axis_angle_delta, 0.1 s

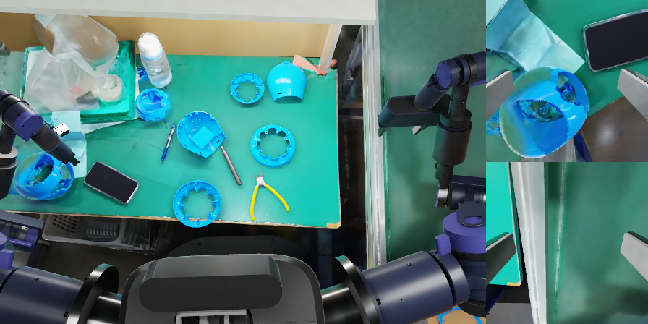R 418 -470 187, 2 0 -100, 2 -100 0, 90. L 417 475 133, 1 -2 -100, -69 -73 1, 90. Camera -43 -41 1267, 34 0 -94, -4 -100 -1

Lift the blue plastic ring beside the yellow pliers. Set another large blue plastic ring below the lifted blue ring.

right position: 0.3 1.3 0.0; gripper: 8.0
left position: -0.5 -1.2 -0.1; rotation: 0.01 -0.01 1.00 2.9
